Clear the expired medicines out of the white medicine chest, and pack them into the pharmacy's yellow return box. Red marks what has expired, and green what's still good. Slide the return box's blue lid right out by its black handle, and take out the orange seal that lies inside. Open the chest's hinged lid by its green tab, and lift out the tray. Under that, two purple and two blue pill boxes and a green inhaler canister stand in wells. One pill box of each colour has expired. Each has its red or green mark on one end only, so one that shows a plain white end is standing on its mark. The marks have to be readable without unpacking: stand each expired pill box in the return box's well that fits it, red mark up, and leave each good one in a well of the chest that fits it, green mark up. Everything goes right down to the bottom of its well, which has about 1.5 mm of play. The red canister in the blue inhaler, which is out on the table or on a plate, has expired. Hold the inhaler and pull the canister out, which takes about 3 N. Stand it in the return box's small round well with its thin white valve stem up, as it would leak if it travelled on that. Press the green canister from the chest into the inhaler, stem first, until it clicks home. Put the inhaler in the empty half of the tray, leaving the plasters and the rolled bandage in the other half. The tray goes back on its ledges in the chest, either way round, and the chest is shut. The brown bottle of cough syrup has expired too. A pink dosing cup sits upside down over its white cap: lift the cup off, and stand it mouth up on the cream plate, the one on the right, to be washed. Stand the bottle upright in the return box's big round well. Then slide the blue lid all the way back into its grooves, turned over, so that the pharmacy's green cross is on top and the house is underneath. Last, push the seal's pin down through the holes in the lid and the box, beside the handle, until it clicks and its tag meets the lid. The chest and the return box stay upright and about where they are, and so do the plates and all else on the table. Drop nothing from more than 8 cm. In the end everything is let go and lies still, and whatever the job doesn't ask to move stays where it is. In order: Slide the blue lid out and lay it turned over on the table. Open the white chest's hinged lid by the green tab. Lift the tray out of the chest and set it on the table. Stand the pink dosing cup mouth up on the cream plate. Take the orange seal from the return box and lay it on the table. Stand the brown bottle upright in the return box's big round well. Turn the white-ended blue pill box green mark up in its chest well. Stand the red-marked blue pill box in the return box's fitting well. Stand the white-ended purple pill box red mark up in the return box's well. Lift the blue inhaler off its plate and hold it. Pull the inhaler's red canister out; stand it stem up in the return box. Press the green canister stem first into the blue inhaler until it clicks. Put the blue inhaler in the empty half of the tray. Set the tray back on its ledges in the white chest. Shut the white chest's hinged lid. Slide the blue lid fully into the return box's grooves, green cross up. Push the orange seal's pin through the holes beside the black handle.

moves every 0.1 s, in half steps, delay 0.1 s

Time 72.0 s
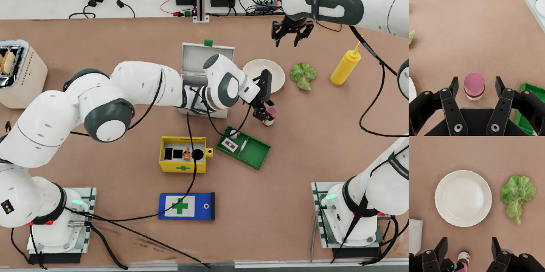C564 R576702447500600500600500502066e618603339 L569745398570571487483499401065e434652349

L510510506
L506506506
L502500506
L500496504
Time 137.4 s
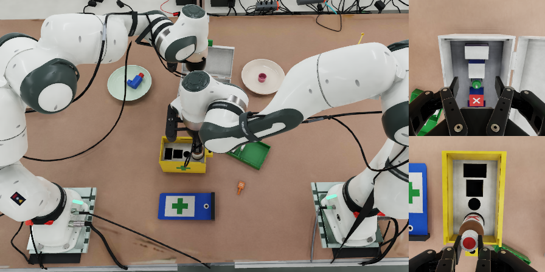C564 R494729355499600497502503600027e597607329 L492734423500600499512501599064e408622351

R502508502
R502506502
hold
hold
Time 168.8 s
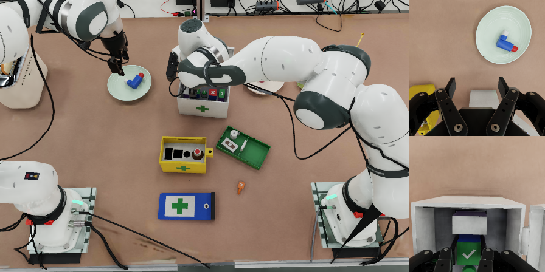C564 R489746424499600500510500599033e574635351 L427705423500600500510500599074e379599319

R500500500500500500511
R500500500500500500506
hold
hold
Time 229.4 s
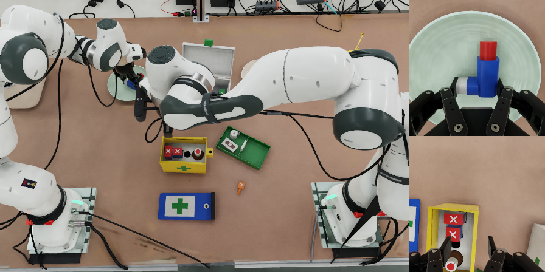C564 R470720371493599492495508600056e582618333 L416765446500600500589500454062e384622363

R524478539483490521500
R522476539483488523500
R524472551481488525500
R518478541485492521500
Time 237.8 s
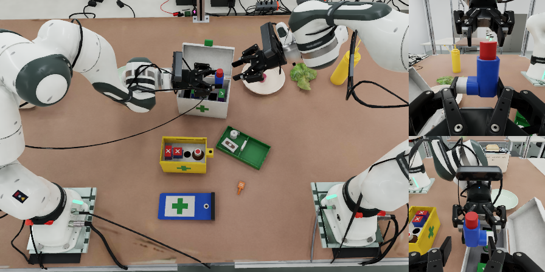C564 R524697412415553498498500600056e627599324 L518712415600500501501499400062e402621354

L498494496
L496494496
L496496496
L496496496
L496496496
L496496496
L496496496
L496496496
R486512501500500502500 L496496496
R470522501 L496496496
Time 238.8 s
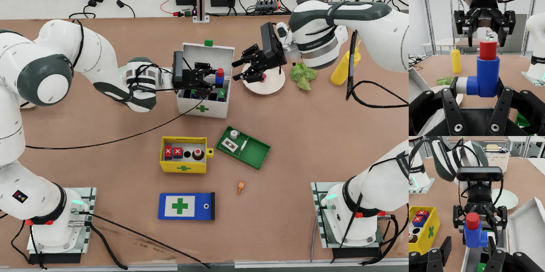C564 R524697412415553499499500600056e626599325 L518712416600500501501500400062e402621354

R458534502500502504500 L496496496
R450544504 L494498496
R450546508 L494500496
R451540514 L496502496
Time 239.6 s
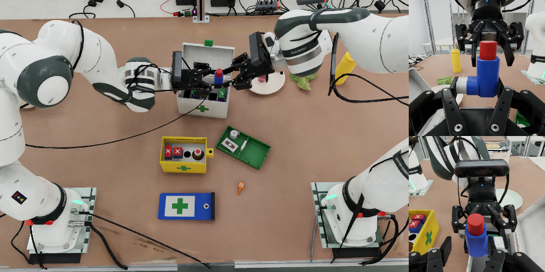C564 R514705410415552499500503600056e620600330 L517712415600501501501501400062e403620352

R481510519506498502500 L502496500
R485506517506498502500
R487504517506498502460
R487506513504498500460
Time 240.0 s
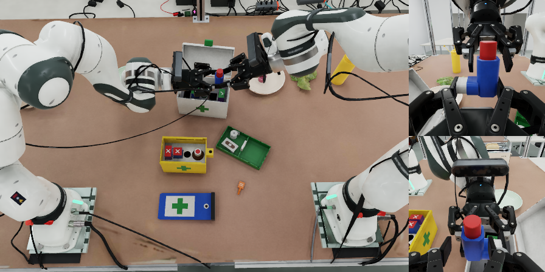C564 R513705411414552499500501600055e619601331 L517711415600500501501500400062e403620352

R491506512502500500460
R494504506500500500462
R496502502500500500469 L504498498
R500500500500500500469 L506496498
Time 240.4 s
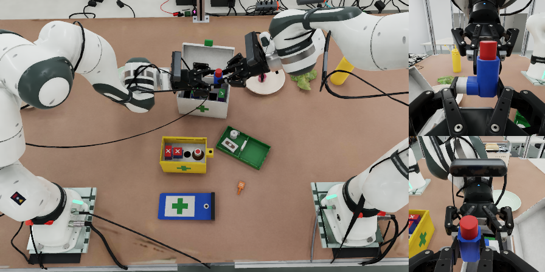C564 R512706412414552500500500600031e618601332 L516712415600501501501500400062e403620352

R500500500500500500469 L508496498
L508496498
L508496498
L508496498
L508496498
L508496498502500498516
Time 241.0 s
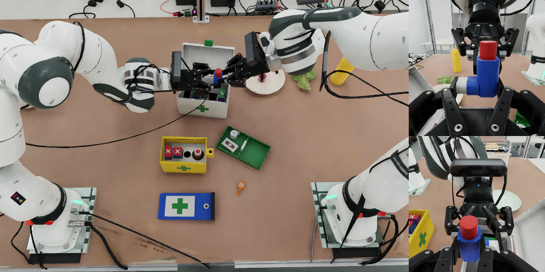C564 R512706412414552500500500600031e618601332 L516712415600501501501500400062e403620352

L508496498502500498516
L508496498502500498516
L506498498502500500512
L496508506
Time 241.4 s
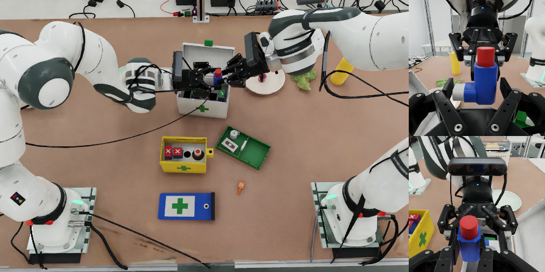C564 R512707412415552499499500600031e618601333 L519709413600498500500500400078e404620351

R502494502 L485518513
R502492502 L483520515
R502492500 L483520513
R502494498 L488516507
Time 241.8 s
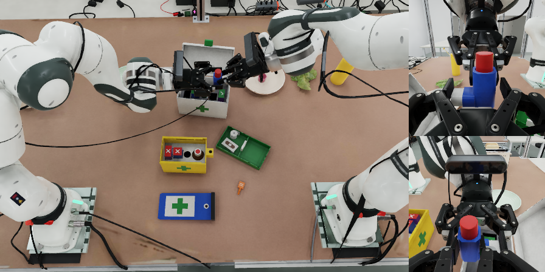C564 R512707413415552500500500600031e617601333 L518710415600499501501500400078e403620351

R502496494 L492516504
R502498494 L494512500
R502498494 L480510497
R502498494 L464506494
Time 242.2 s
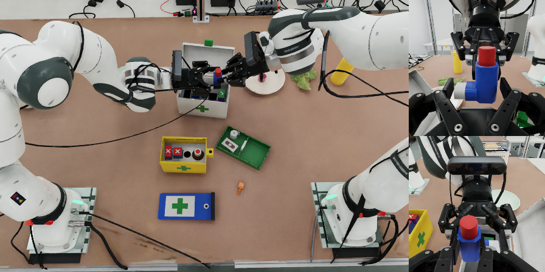C564 R512707413415552500500500600031e617601333 L516711416600501503503500400078e403620352

R502498494 L454500490
R502498494 L451490486
R502498494 L463468480502504496476
R502498494 L475448473502504496476
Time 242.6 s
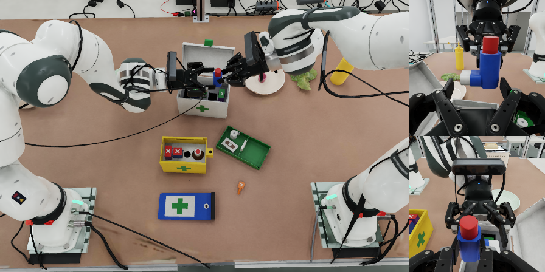C564 R512707413415552500500500600031e617601333 L511714418600501504504499400078e401619352

R502498494 L489430468502506498476
R500498492 L497422468502504498493
R500500490 L501422472
R500500492 L503434470
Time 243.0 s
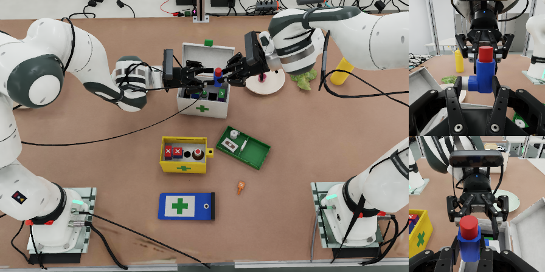C564 R512706413414552500500500600031e618601333 L510707416600500503503502400054e399616349

R500498494 L503452474e494474460
L505460476e498478464
L505466478
L505464480
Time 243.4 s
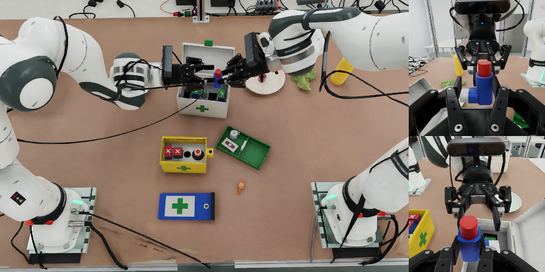C564 R512706412414552499499500600031e618601332 L510702414600500502502502400054e398613346

L503462482
L501462482
L501462482
L501468482
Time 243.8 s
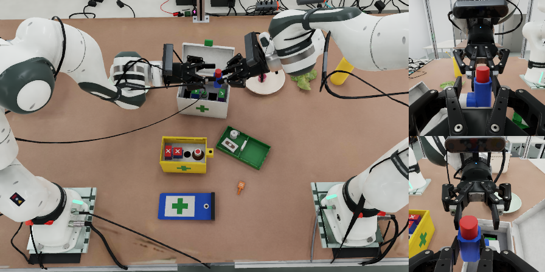C564 R512706412414552499499500600031e618601332 L511699413600500502502502400054e398612344

L499474484
L499480486
L499482486
L499482488
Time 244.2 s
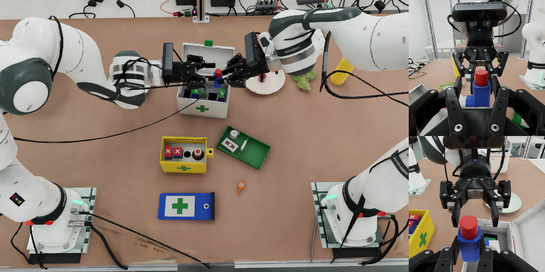C564 R512706412414552499499500600031e618601332 L511699413600500502502502400054e397611343

L501482488
L501482488
L498486492
L498492496
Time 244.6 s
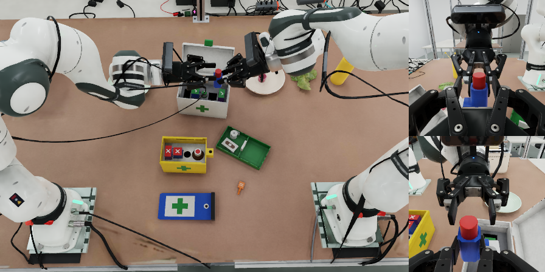C564 R512706412414552499500500600031e618601332 L511696411600500501501500400054e397610342

hold
hold
L502504504
L504504502
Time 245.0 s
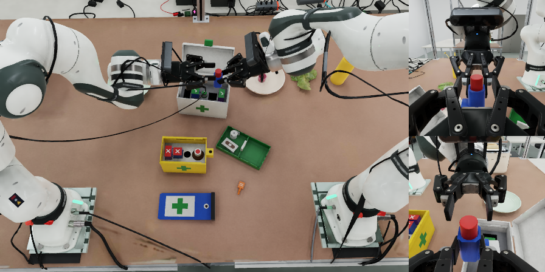C564 R512706412414552500500500600031e618601332 L511696411600500502502500400054e396610341

L504502502
L504502502
L504504502
L504504502
L502504502
L502504502
L510504502
L516504503
L520504503
L524504505
L528506507
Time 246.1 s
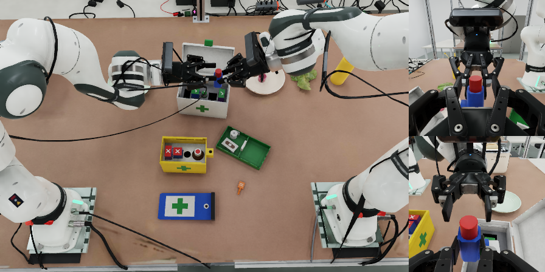C564 R512706412414552500500500600031e618601332 L512696410600500502502500400054e397610340

L530506509
L526506511
L521506513
L517506513
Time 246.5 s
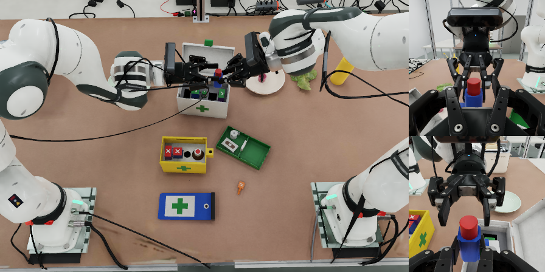C564 R512706412414552500500500600031e618601332 L514696410600500502502500400054e397610340

L513506513
L513506513
L513506513
L512506511
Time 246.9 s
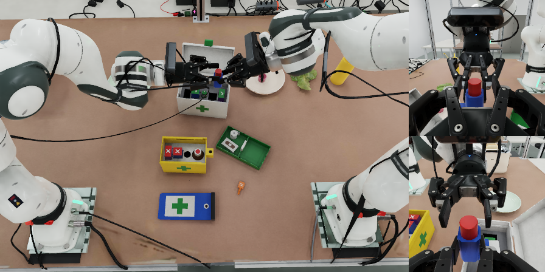C564 R512706412414552500500500600031e618601332 L514696411600500502502500400054e398611341

L510504508
L504502504
hold
hold
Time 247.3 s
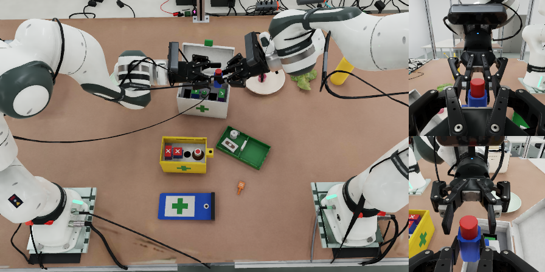C564 R512706412414552500500500600031e618601332 L516697412600500502502500400054e399612342

L496498500
L496498500
L496498500
L496498498
L498498498
L498498496
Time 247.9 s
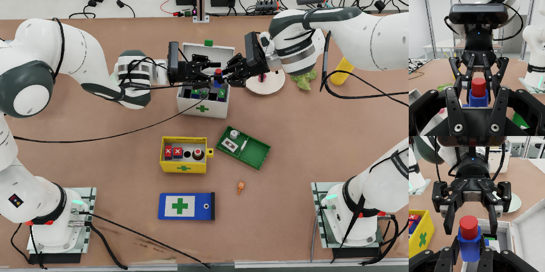C564 R512706412414552500500500600031e618601332 L516697412600500502502500400054e399612342

L498498496
L498498496
L496498496
L496496494
L496496494500500500460
L496496494500500500460
L496496494500500500460
L496496494500500500464
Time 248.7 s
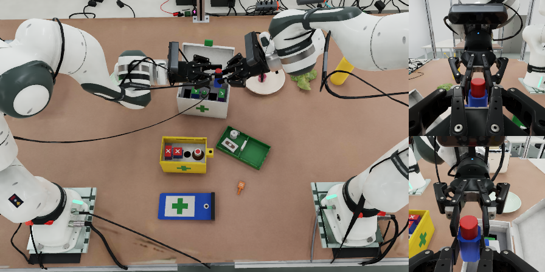C564 R512706412414552500500500600031e618601332 L516697412600500502502500400024e399612342

L496496496500500500476
L496496496500500500476
L496496496500500500477
L496496496
L496496496
L496496496
L496498496
L496490496
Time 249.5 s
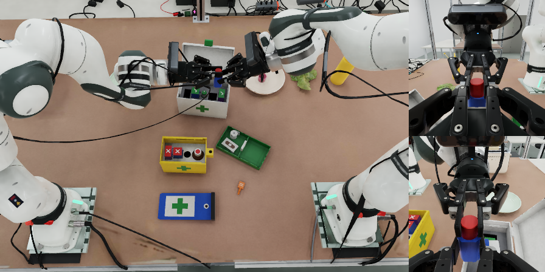C564 R512706412414552499499500600031e618601332 L516696412600500502502500400024e399611342

L498484496
R502504502 L498476498
R504504502 L498470496
R504508500 L500466496
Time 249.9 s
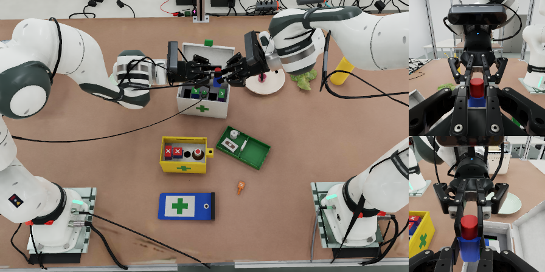C564 R511705412414551499499500600031e618601332 L515695412600501502502501400024e398610341

R506508500 L500464494
R506508500 L500466496
R506508500 L500470496
R506508500 L500460496
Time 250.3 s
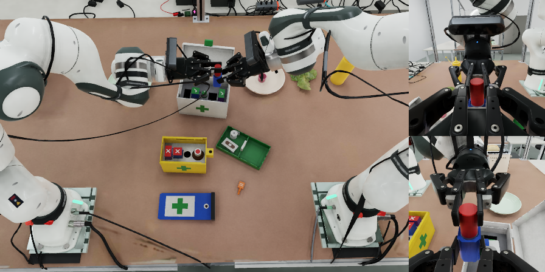C564 R512705412414551499499500600031e618601332 L515690412600499503503502400024e396609339

R504506500 L502450496
L502442496
L502438496
L502458494496504504490
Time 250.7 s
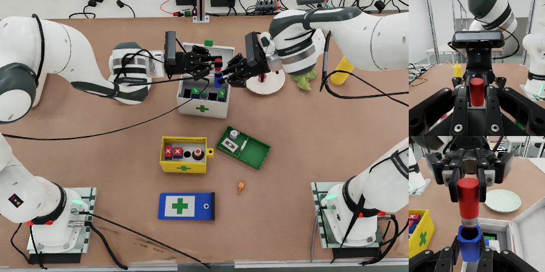C564 R512706412415552500500501600031e618601332 L515681412600499504504501400024e394607336

R496498500 L502478492498506504490
R496498500 L504496492498506504490
R496498500 L506506494496506504490
R496498500 L506508496496504504490
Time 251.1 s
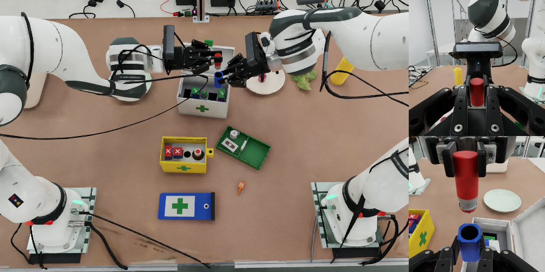C564 R512706412415552500500501600031e618601332 L515678412600499503503502400024e392605333

R496498500 L506506496496504504490
R496498500 L506504498
R496498500 L506502500
R496498500 L506500504
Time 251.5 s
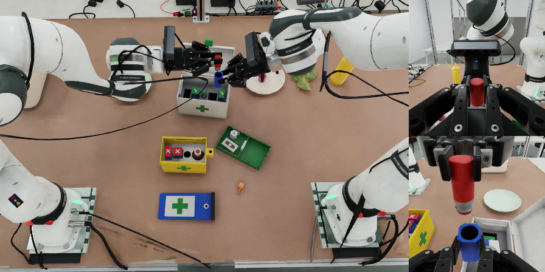C564 R512706412415552500500501600031e618601332 L515679410600500502502500400024e392605333

L506498506
L504498508
L504498506
L504500506
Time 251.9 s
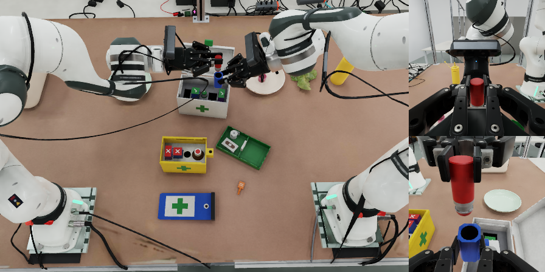C564 R512706412415552499500500600031e618601332 L515678411600500502502500400024e392605333

L504502504
L502504502
L502504502
L502506502
R522508499500492500490 L502506502
R544514496500484500490 L502506502
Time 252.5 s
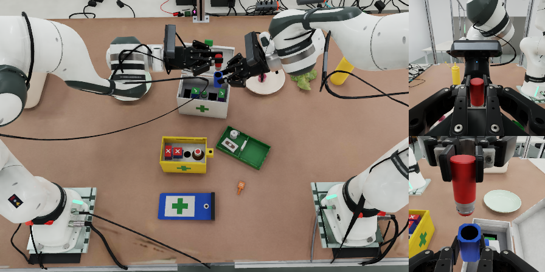C564 R512706412415552498498500600031e618601333 L515678411600500502502500400024e392605333

R572520493500476500490 L502504502
R594526492498470500490 L502504502
R601528488498470500490
R603530485496468500490
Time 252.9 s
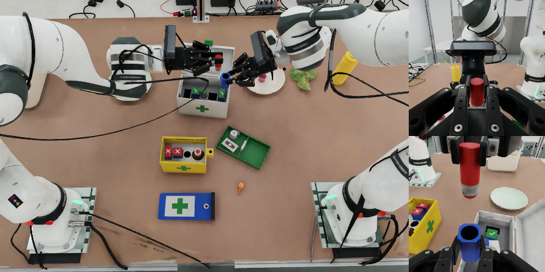C564 R523709412416553489486499599031e620601334 L515679411600501502502500400024e392605334

R599530480496468500490
R597530478496466500490
R593536480496468502490
R587542484496468502490
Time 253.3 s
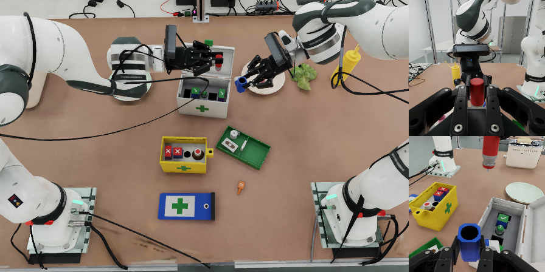C564 R538713410419553475470499595031e621602338 L516679411600501502502500400024e393606334

R579546489496470502490
R568560493496474502490
R560572495496476502490
R548568494496480502490
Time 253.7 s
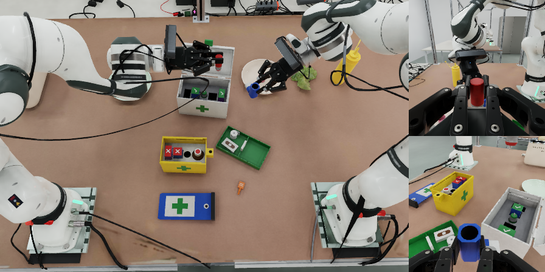C564 R549721408423553465458499591031e620605345 L516679411600501502502500400024e393606334

R540574494496482502490 L500498498470500499490
R536578494496484502490 L500498498438500497490
R534580494496486502490 L500498498418500496490
R534586496496486502490 L500498498402500498490
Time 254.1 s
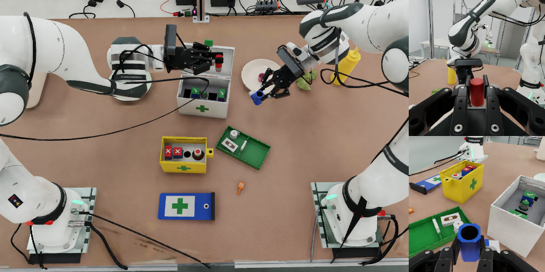C564 R554733408426553459451499587031e617610354 L516679411600501502502476403024e393606334

R532590495496488502490 L500498500394500497490
R528578497496490502490 L500498500404500498490
R520576497494492502490 L500498500392500497490
R512576497494494502490 L498500500378500497490
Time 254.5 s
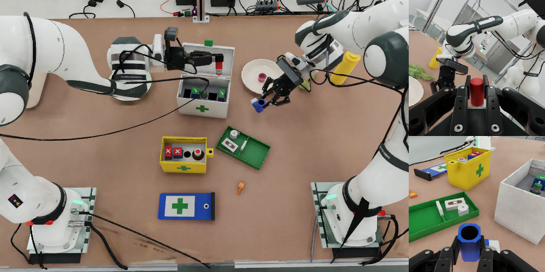C564 R558747407428554456447500585031e614616362 L516679411600500501501430429024e392606334

R506564498496496504490 L498500500364500498490
R502552498e502536542 L498502502358500498490
R498538502e511528532 L498502502356500498490
R498528506 L500502502354500500490
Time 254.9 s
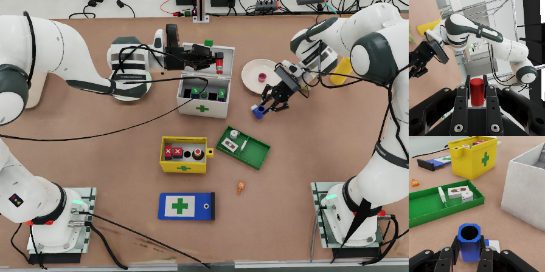C564 R558756406429553453445501584031e612622368 L516678411600500501500400495024e392606334

R502516506 L500502502354500500490
R502508504 L500502502352498499490
L500502504352498499490
L500504504352498499490
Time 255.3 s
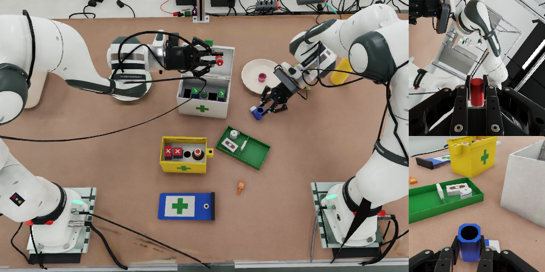C564 R558758407429552453445500584031e613624370 L516678411600500501499425566024e392606334

L500504504352498499490
Re520498505 L500504504352500499490
Re522498505 L496522506396500499490
R504500498 L494542508442498501490
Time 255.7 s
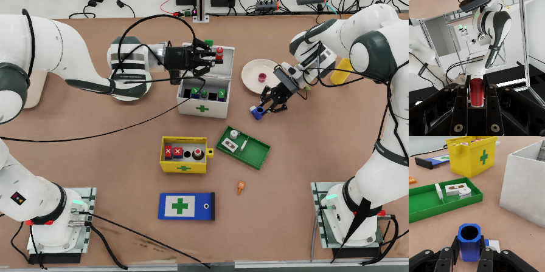C564 R557758408428552454446499584031e614624371 L515678411600500501499489599024e392606335

R508500494 L492556508474498501490
R508500492 L492560506488500499490
R502500490 L494552504492500498490
R502500490 L494540504
